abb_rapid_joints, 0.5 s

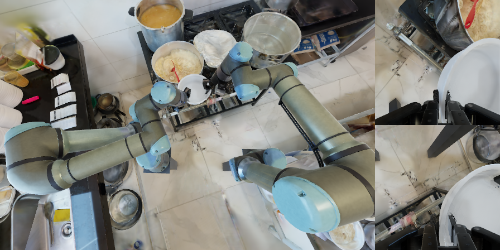R joints 106 -101 117 -112 -75 25, 350 4 242, 3 28 -96, 12 95 28, 20. L joints 25 -133 139 -117 -78 60, 292 124 240, 34 -24 -91, 78 -47 42, 9. Camera -69 90 986, 29 3 -96, 3 -100 -3
T_ROB_R: MoveAbsJ [105.9,-101.3,116.6,-111.9,-75.2,24.5], vmax, fine, tool0;
T_ROB_R: g_MoveTo 20.4;
T_ROB_L: MoveAbsJ [25.0,-133.4,138.7,-117.2,-78.5,59.6], vmax, fine, tool0;
T_ROB_L: g_MoveTo 9.1;

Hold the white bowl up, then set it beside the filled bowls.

T_ROB_R: MoveAbsJ [106.0,-101.1,117.0,-112.3,-75.2,24.6], vmax, fine, tool0;
T_ROB_R: g_MoveTo 8.1;
T_ROB_L: g_MoveTo 8.9;
